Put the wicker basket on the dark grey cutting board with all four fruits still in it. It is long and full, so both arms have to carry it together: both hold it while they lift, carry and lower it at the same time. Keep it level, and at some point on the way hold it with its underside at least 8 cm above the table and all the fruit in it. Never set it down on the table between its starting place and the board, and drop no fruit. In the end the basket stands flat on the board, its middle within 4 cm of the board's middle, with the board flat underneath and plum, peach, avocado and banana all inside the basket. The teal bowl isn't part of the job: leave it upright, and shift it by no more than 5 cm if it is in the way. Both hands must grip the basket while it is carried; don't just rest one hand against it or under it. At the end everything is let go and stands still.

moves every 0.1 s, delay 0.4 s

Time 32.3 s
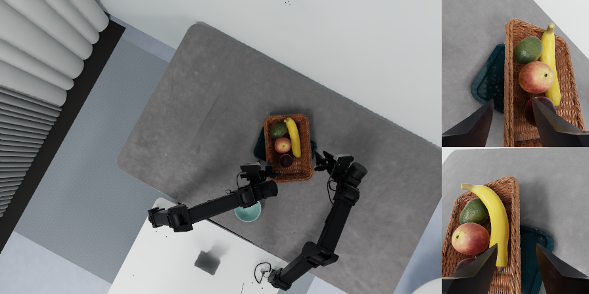C587 R605840264464563569590544507042 L547838254532567567588452506041

hold
hold
hold
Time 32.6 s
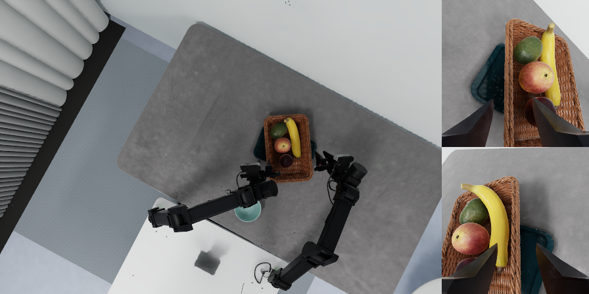C587 R605840264464563569590544507042 L547838254532567567588452506041

done
